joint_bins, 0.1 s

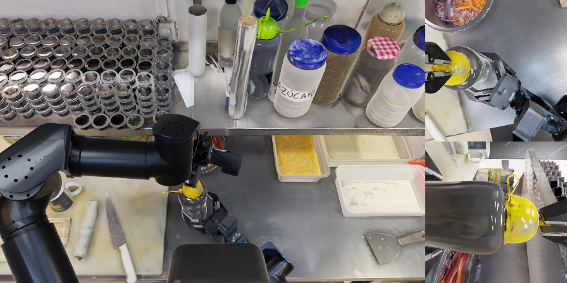R joints 10 -19 35 -115 -6 4 6, 395 59 110, 70 71 1, 71 -70 5, 84. L joints 62 153 78 -116 46 68 -64, 396 57 257, 0 0 -100, -97 26 0, 10. Camera -3 4 1053, 56 0 -83, 0 -100 0

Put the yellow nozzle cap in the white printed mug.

128 128 128 128 128 128 128 164 123 128 128 129 128 127 123 0
